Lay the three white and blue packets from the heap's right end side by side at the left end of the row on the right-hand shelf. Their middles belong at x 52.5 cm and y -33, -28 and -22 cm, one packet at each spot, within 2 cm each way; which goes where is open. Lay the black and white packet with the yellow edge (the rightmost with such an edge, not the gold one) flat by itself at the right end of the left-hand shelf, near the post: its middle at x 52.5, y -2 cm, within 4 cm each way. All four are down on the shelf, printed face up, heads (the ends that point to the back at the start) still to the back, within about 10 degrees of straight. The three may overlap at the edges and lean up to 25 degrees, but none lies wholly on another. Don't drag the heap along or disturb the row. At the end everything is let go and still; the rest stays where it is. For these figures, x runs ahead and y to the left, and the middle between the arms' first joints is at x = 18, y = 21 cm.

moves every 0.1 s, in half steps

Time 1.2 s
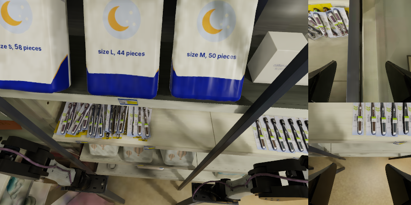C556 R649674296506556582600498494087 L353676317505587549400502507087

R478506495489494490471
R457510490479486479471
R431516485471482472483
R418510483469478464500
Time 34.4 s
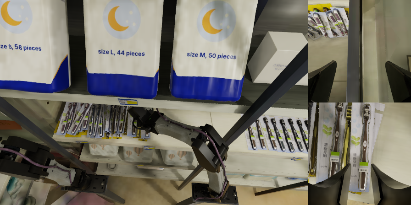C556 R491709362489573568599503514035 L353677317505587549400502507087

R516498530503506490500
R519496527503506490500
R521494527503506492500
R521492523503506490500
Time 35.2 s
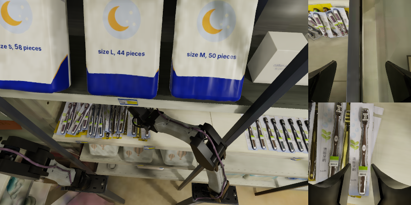C556 R491709364490573568599502512035 L353677317505587549400502507087

R515498510503502492500
R510500503501502494500
R506500501
hold
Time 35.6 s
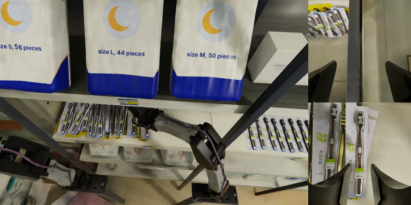C556 R493708365493572569599499511035 L353677317505587549400502507087

hold
hold
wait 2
R499510508502500502493
R498518518504500503493
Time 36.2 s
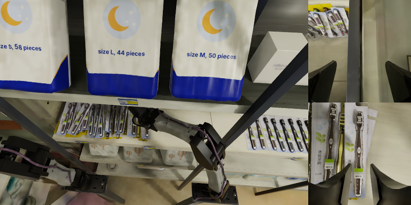C556 R493709366494572569599498511031 L353677317505587549400502507087

R497530524505502505495
R495536526505502505500
R493532519505500507500
R494532511505500505500
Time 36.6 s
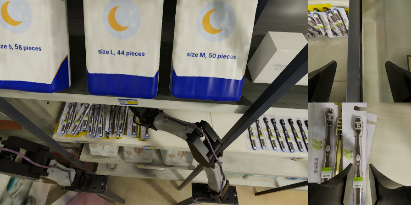C556 R494712369494571570600499509028 L353677317505587549400502507087

R495530505
R494530503
R496524501
R498524500
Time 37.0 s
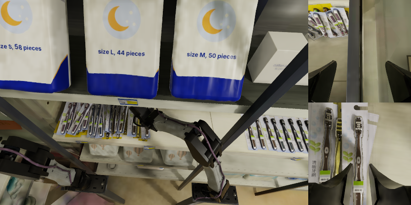C556 R493715370494571570600499509028 L353677317505587549400502507087

R496526499
R496526499
R496526497
R498522498
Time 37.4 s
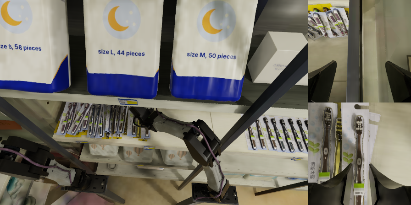C556 R493717370494571571600499509028 L353677317505587549400502507087

R498516498
R498514498
R499514496
R499514496
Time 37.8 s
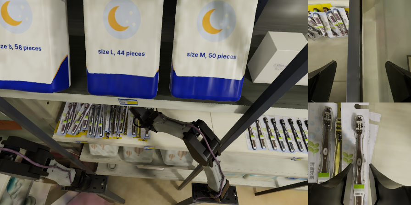C556 R493718370494570571600500509028 L353677317505587549400502507087

R499512496
R496506499
R496502499
hold
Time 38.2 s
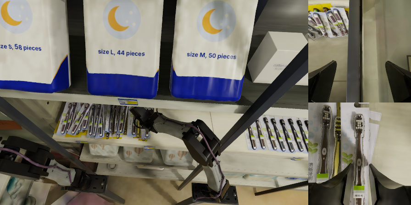C556 R493719370493570571600500509028 L353677317505587549400502507087

hold
hold
hold
hold
R500500498498500500479
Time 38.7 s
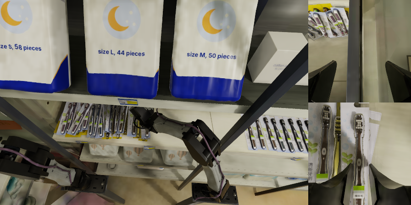C556 R493719370493570571600500509023 L353677317505587549400502507087

R500500498498500500479
R500498498498500500488
R500498498498500500490
R500490498498498500490
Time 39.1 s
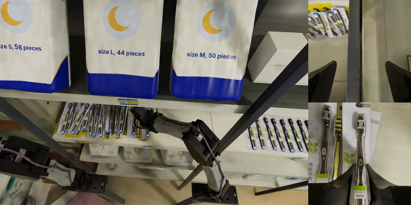C556 R493719370493570571600500509017 L353677317505587549400502507087

R500482498498500500490
R498464498
R498448498
R499430492
R498414486
